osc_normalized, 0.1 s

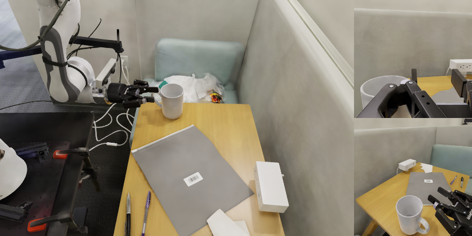R 405 300 155, 96 -27 11, -27 -96 0, 52. Camera 435 -380 713, 5 70 -71, 100 -8 0

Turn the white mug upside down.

[0.004, 0.012, -0.010, -0.003, -0.030, -0.012, -0.18]
